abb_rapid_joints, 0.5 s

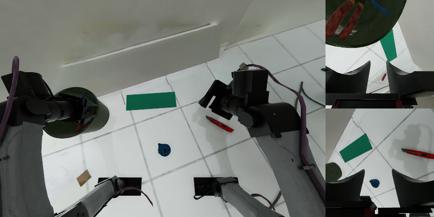R joints 7 78 78 -54 -1 34, 327 -165 229, 59 9 -80, -33 -88 -34, 72. L joints 23 84 87 -69 8 -54, 307 306 233, 42 4 -91, 88 -25 40, 41. Camera 135 18 696, 36 1 -93, 0 -100 -1
T_ROB_R: MoveAbsJ [7.3,78.3,78.4,-53.6,-0.8,33.9], vmax, fine, tool0;
T_ROB_R: g_MoveTo 72.1;
T_ROB_L: MoveAbsJ [23.2,84.2,87.0,-68.9,7.6,-54.5], vmax, fine, tool0;
T_ROB_L: g_MoveTo 41.3;

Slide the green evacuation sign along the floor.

T_ROB_R: MoveAbsJ [11.3,77.9,72.3,-45.5,1.2,46.1], vmax, fine, tool0;
T_ROB_R: g_MoveTo 72.4;
T_ROB_L: MoveAbsJ [10.7,80.8,83.5,-66.3,1.8,-79.6], vmax, fine, tool0;
T_ROB_L: g_MoveTo 41.8;
